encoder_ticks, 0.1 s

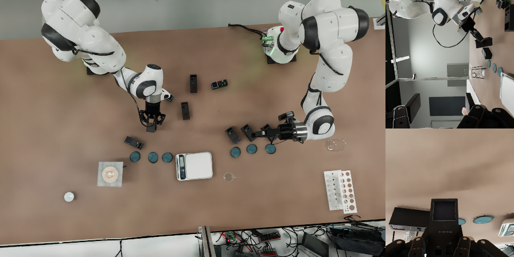R joints 49 11 -2 -146 -94 141 -33, 404 -242 84, 71 -17 -69, 23 97 0, 41. L joints -32 20 34 -130 -95 82 -124, 498 259 289, 3 -100 0, 1 0 -100, 68. Camera 584 -39 1525, -11 1 -99, 7 100 0
2609,2171,2021,383,983,3653,1674,41,1680,2277,2434,565,963,2977,637,68

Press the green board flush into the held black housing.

2572,2185,2001,405,1032,3742,1590,1,1680,2277,2434,565,963,2977,637,68
